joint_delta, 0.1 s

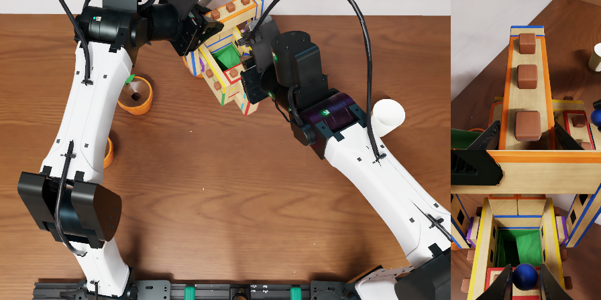R joints 31 92 80 -19 -1 -1, 427 -9 292, 74 44 -51, 51 -86 1, 17. L joints -10 112 116 -47 42 29, 482 56 331, 44 -74 -52, -85 -52 2, 31. Camera 24 31 901, 34 0 -94, 0 -100 0

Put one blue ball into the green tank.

R501501512497499504498 L499496501506495498469
